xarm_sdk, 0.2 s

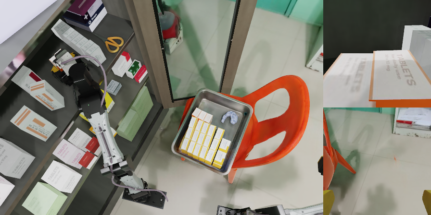R 275 -498 299, 84 3 -54, 2 -100 -3, 94. L 379 563 517, 49 87 -5, 87 -49 -1, 54. Camera -19 -5 1251, 36 19 -91, 23 -97 -11
right.set_servo_cartesian([274.9, -497.7, 298.9, -176.6, -57.0, -1.9])
right.set_gripper_position(850)
left.set_servo_cartesian([379.3, 562.8, 517.3, -174.0, -87.1, 54.7])
left.set_gripper_position(492)

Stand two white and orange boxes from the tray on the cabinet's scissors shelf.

right.set_servo_cartesian([275.0, -497.6, 299.1, -176.7, -57.0, -1.8])
left.set_servo_cartesian([379.5, 563.0, 517.2, -173.5, -87.1, 54.1])
left.set_gripper_position(445)
